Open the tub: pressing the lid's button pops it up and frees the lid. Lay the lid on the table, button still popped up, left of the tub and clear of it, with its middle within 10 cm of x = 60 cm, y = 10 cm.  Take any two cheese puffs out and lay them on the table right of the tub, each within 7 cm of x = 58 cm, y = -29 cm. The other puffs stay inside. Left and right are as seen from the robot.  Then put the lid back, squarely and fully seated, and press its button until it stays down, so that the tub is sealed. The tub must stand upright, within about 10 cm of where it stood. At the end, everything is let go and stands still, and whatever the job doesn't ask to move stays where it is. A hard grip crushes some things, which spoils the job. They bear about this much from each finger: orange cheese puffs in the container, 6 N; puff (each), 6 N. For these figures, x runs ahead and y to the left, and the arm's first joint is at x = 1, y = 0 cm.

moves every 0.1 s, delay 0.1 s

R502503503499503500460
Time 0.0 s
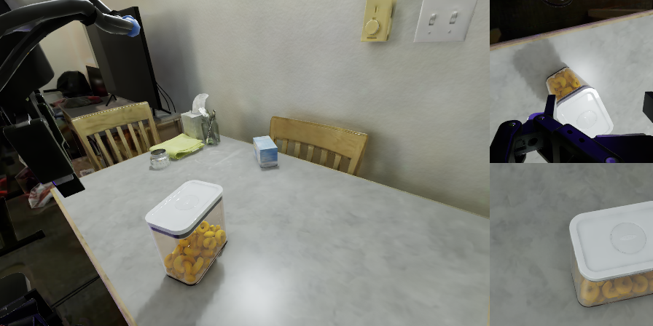C528 R440539317489596526441473576087e344452241

R504506507498506500460
R509514516496514500460
R514521526495521500460
R519530537492529501460
R522537543491535502460
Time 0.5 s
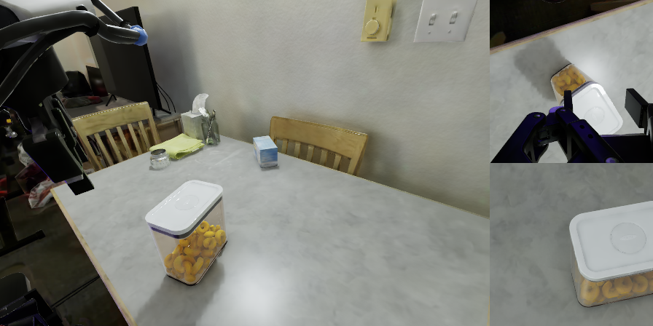C528 R442542321492597524451475584053e347450245

R526541547490538503460
R529543548489540503460
R532541549489541503469
R534540550489542503479
R534538549490540503488
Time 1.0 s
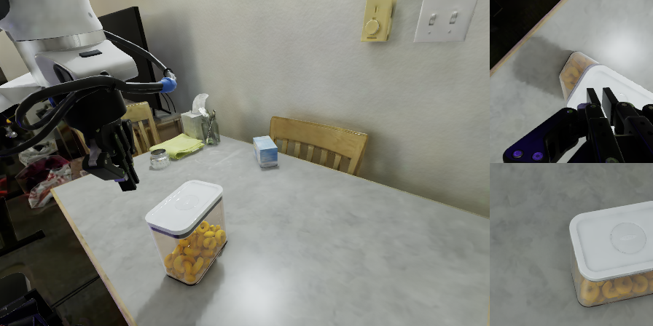C528 R448557336499599513495486599007e360444263

R533536546490537502500
R531531539491531501500
R529526533492527501500
R524518525494520500500
R520511518496515500500
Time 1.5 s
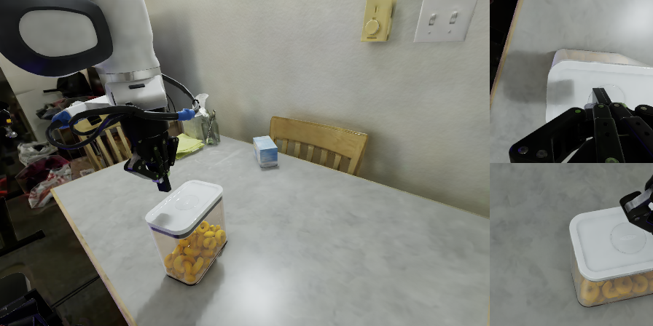C528 R455569350499600503535497593000e377443281

R515505511497509499500
R511500506498505499500
R509498503498503499500
R507497501
R506497500
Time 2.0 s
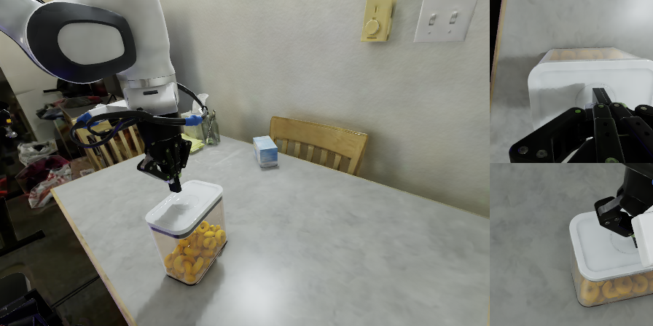C528 R458572354499600501544499590000e383445285

R505497500
R504498500
R502498500
hold
hold
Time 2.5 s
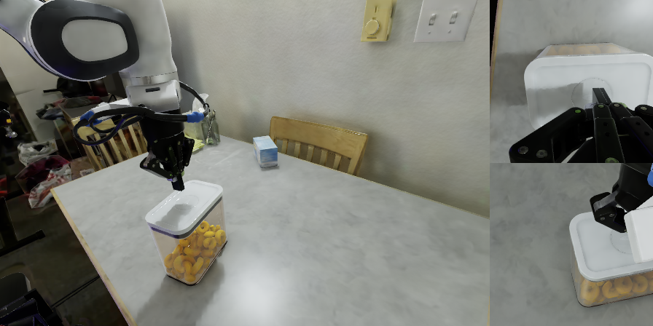C528 R460571354501600500545500589000e383445286

hold
hold
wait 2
R504500498500498500500
R508500497500496500500
R510500497500495500500
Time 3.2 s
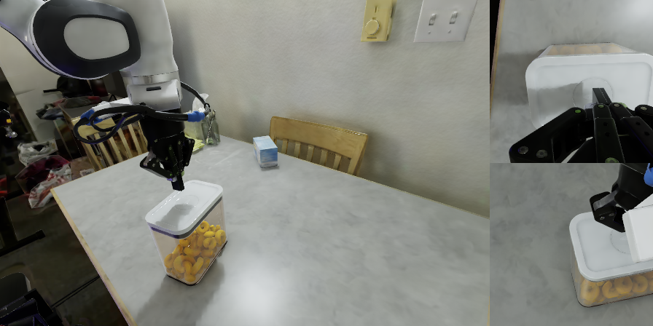C528 R460571354500600499545501589000e383445286

R511501496501494500500
R509501497501495500500
R506501498501496500500
R504501499501497500500
R503500500
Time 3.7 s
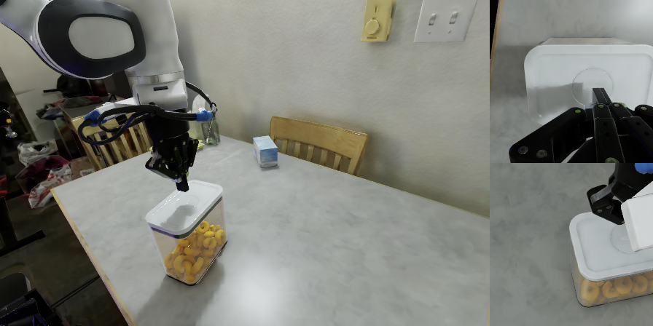C528 R462571353500600499542501591000e384445286

R502500500
R502500500
hold
R500501502
R499501503
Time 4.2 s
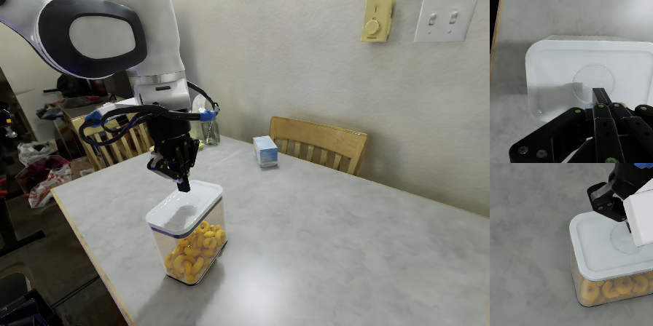C528 R463571352500600499540501592000e385445286

R499501503
R499500503
R500500503
R500500502
R500500502
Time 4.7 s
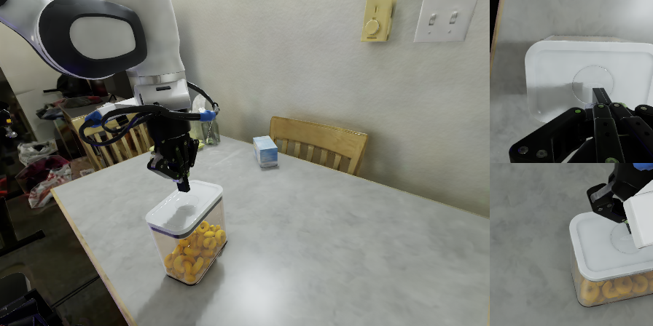C528 R463571352500600499540501592000e385445286

hold
hold
hold
R500504500
R500506500
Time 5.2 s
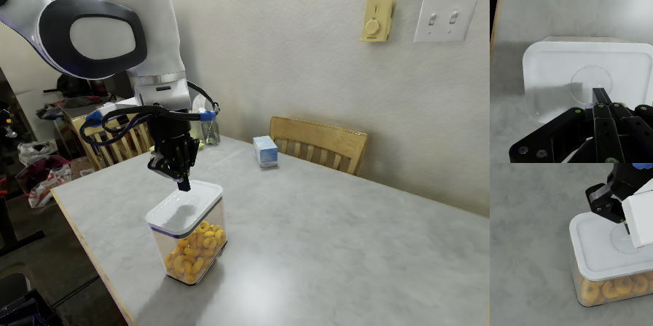C528 R463571353500600500540500592000e385446286

R499506500
R499508499
R499509499
R499507499
R498507498
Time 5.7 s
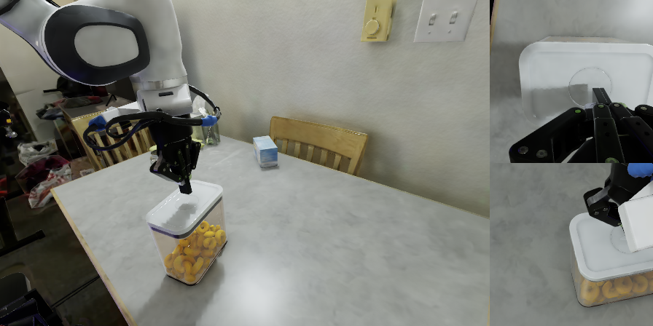C528 R463573353500600500540500592000e386446287

R498508498
R498506498
R498508498
R497509497
R497509497
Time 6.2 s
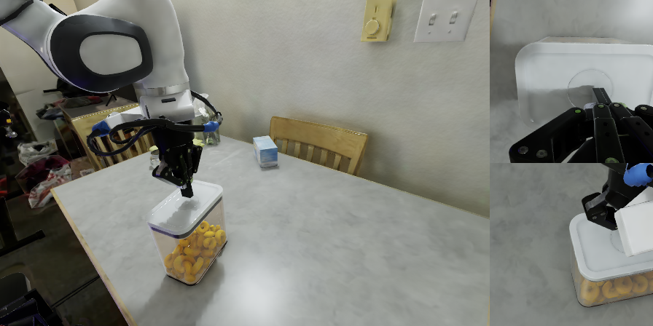C528 R464576354500600500540500592000e387447288

R497510497
R497510497
R497509496
R496510496
R496511496
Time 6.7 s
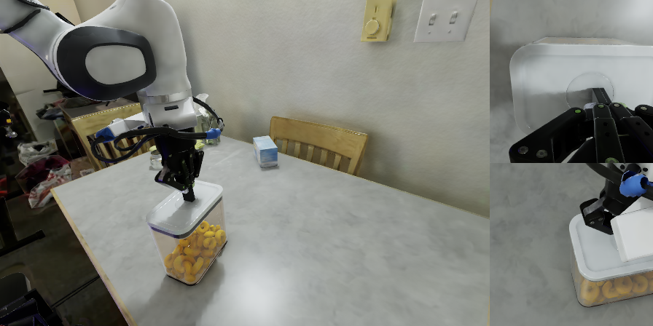C528 R464578354500600501540500592000e389447289

R495512495
R495514495
R495516495
R495516495
R495517495
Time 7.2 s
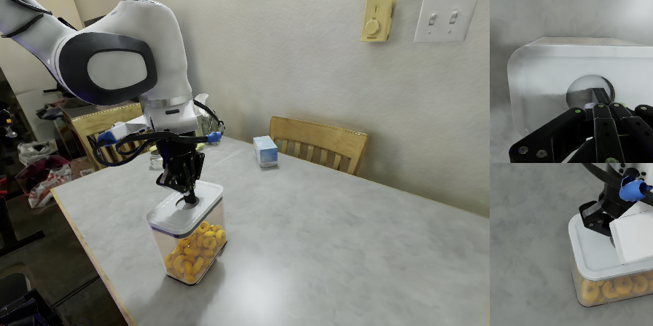C528 R464580354500600501540499592000e390448290

R495520495
R495522495
R500500500
R500500500500500500500
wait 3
R495491495499500500540
R490481491499500501540
R490482491499500501540
R489484490498500501540
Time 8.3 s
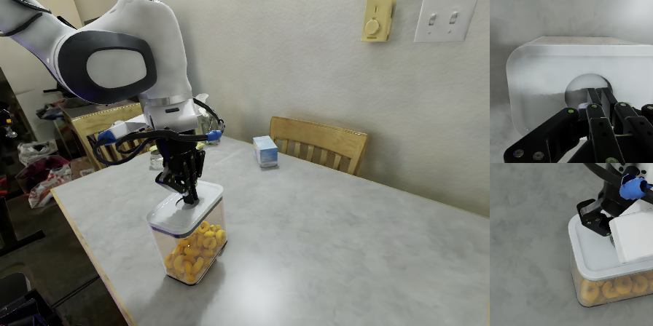C528 R464579354501600501540498592015e389447290

R490488491498499501540
R489493491498499502536
R490500491498500502527
R492505491498500502519
R493508492498500502510
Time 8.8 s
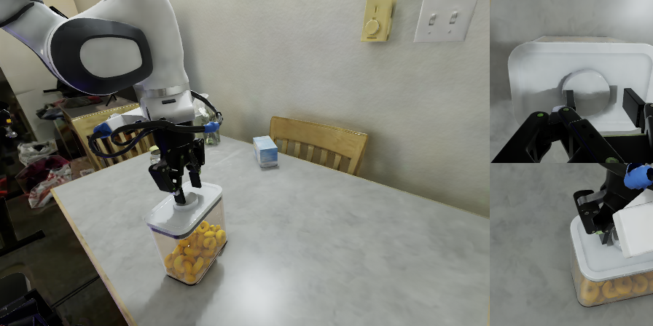C528 R464576354501600501540498592058e388447288

R495509494
R496508495
R496508495
R496508495
R496508495
R496508496
R496506496
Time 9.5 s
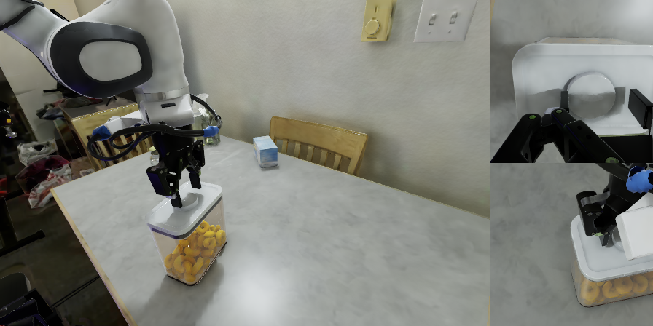C528 R463577353500600501540499592064e388447289

R497505497
R497504497
R497504497
R497503497
R497503498
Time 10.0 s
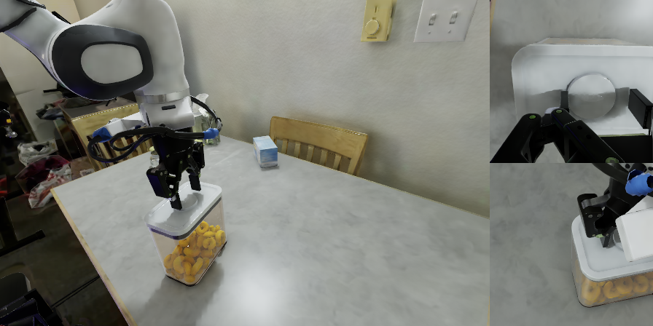C528 R463578353500600500540500591064e388447289

R497502498
R498502498
hold
R502497502
R502497502
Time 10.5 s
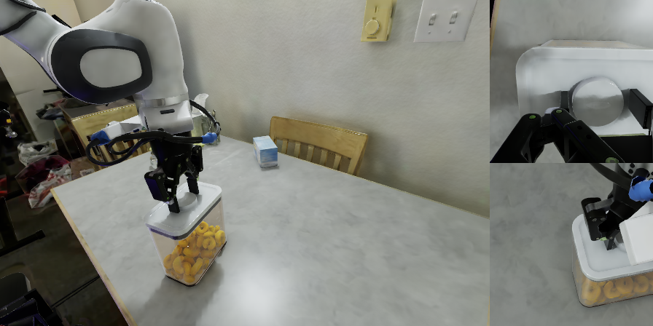C528 R462579352499600499540501591064e388447289

R502497502500499499460
R502497502500499499460
R502497501500500499460
R501496499500500499460
R501497500500500499460
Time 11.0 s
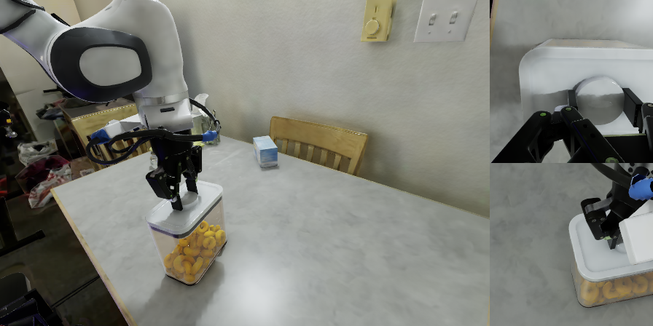C528 R462579353499600500540500592050e388447289

R501497500500500499460
R501497499500500499460
R501497499
R501497499
R501497500
R501497500
R499490498
R498483497
R496467497
R495451498
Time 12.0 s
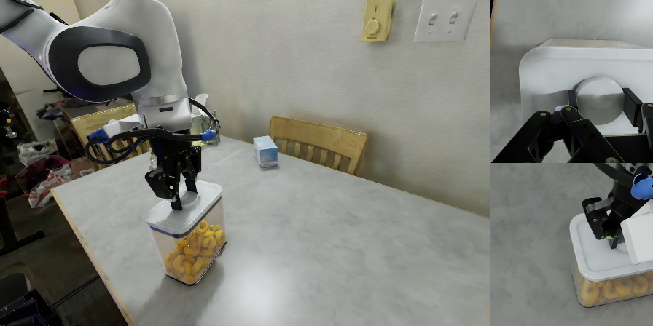C528 R462578352500600500540500592050e387446288

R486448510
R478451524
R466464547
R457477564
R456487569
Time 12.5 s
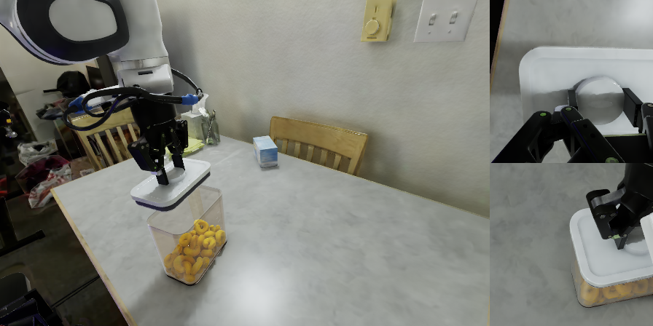C528 R455565359501600501539499592050e380444284

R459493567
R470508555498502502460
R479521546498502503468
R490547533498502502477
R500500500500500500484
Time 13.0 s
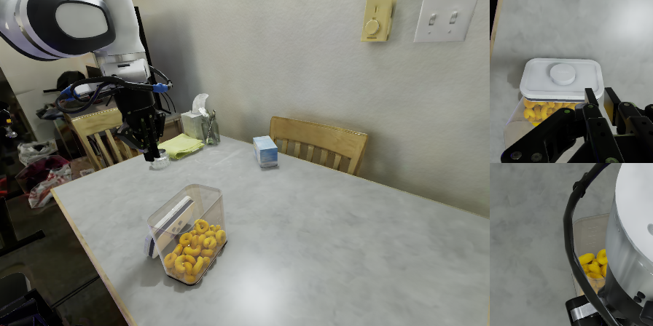C528 R439565378501600501538499592011e379445289

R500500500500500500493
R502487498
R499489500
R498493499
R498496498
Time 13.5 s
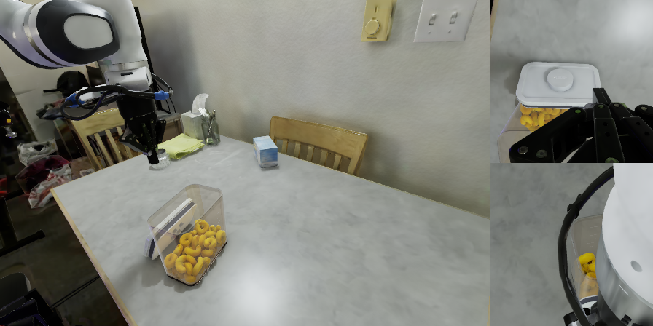C528 R439567379501600501538499592000e381446291

R498496499
R498496499
R497499499498500498540
R496503498497500495540
R495512496493501487540
R493521495491503479540
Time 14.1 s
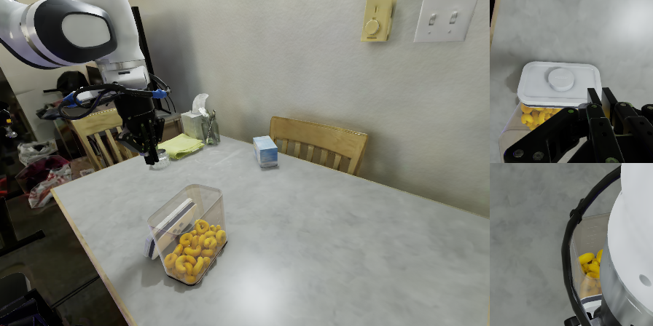C528 R438568379503600499537500593015e380446291

R491531495488504471540
R488538498488504466540
R489546499488503464531
R491551498487503463523
R495554496486504465514
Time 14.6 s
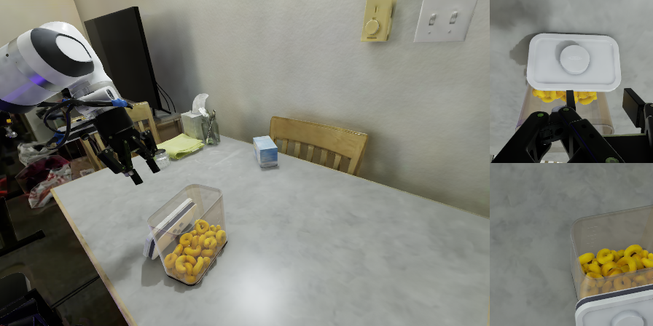C528 R435577374541589481540502592058e380448297

R499557496487504466505
R503552500489503471500
R506548503491503475500
R508538506494502482500
R508529507496502486500
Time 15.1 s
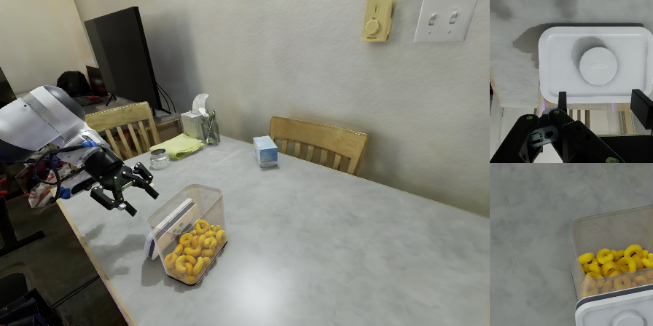C528 R433593368570563466543501590068e384457315

R507520509498501492500
R505512510499500495500
R503508510
R502506510
R501507509
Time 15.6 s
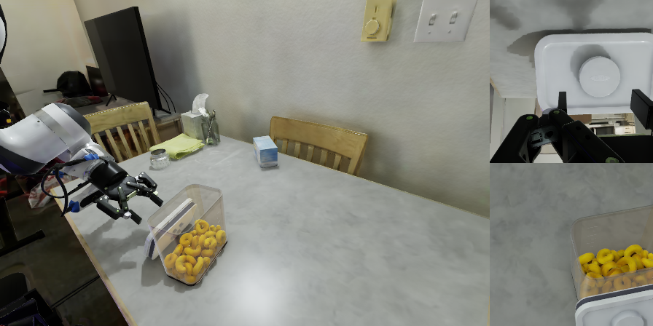C528 R435597367575555463544500590068e385463323

R501507508
R501508506
R500507504
R500504502
hold
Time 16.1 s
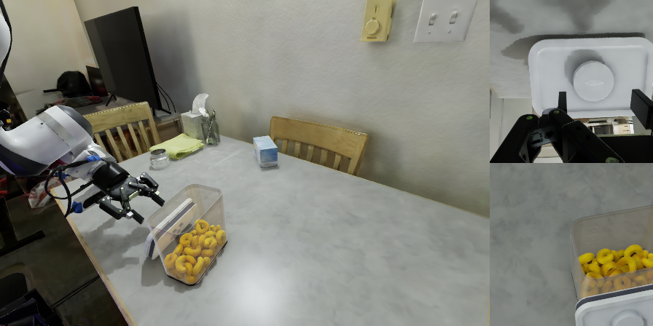C528 R435599369576554464544500590068e385465325

hold
R501498500
R500498499
R500498499
R500498499
R500498499
R500498499
R500498499
R500498499
R500498499
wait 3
R499500498
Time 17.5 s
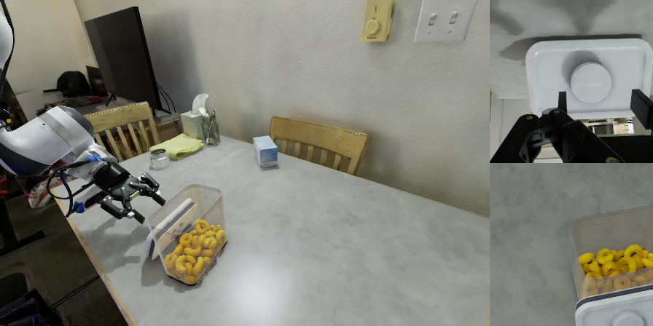C528 R435599370576554464544499590068e385465325

R499500498
R499500498
R502502497
R504503496
R505504496
R507506496
R507507497
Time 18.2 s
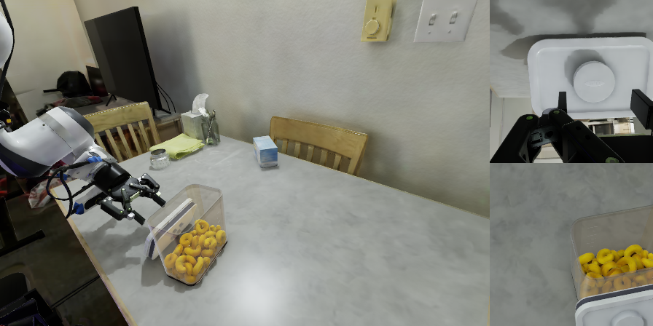C528 R436599369576554463544500590068e385465325

R507508498
R507510498
R507511498
R507513499e499503504
R507514499502499502500e499504505
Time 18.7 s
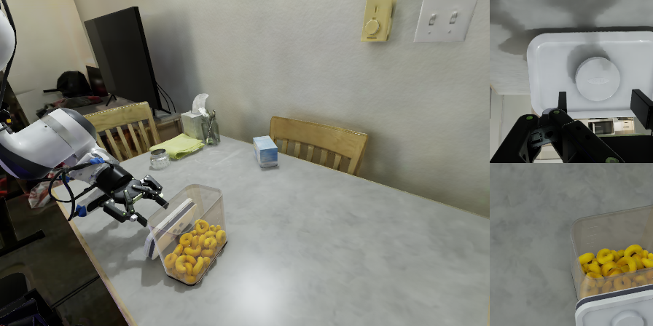C528 R439599367576552462544500590068e385465325

R507515500
R504514501
R504514501
R504515501
R504515501
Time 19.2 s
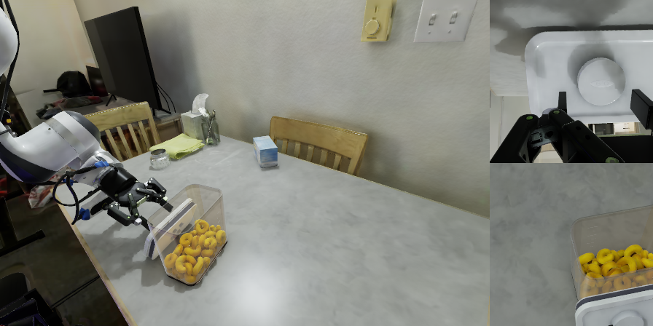C528 R442601365576553463544500590068e386465325

R503515502
R501514503
R500513504
R499512505
R499512505
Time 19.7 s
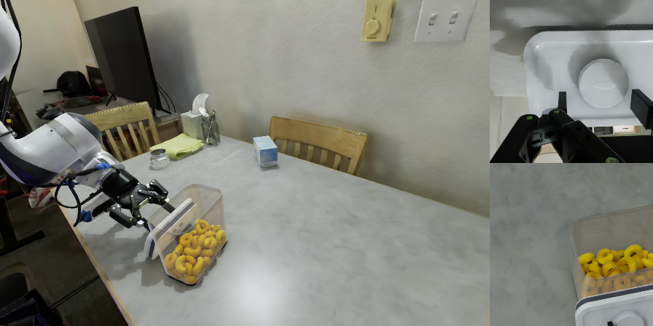C528 R443602364576553463543501590068e386466325

R499510504
R500508503
R500504503
R501501504
R501499504
